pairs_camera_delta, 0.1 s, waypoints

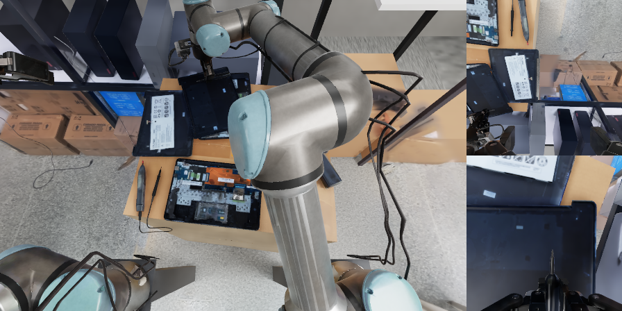R -93 -292 895, 1 40 91, -30 -87 39, 19. L -372 -138 432, -2 -9 100, -100 1 -2, 88. Camera 759, 0 -40 -92

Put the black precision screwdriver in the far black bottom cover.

R: position x=-2 y=+0 z=+1 rotation rx=-0.1 ry=+0.1 rz=+0.3 grip=-19
